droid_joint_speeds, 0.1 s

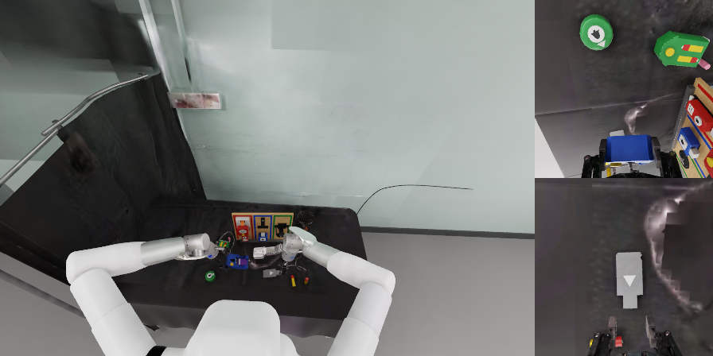R joints 87 33 -108 -86 30 40 53, 426 -102 63, -2 16 -99, 100 9 -1, 36. L joints -113 46 129 -109 124 -36 27, 408 135 145, 18 -30 -94, 98 8 16, 54. Camera -41 -64 1186, 67 5 -74, 8 -100 1

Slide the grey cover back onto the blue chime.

[-0.22, -0.13, -0.04, 0.20, -0.01, -0.09, -0.15, 0.50, 0.00, 0.00, 0.00, 0.00, 0.01, 0.01, 0.00, 0.43]
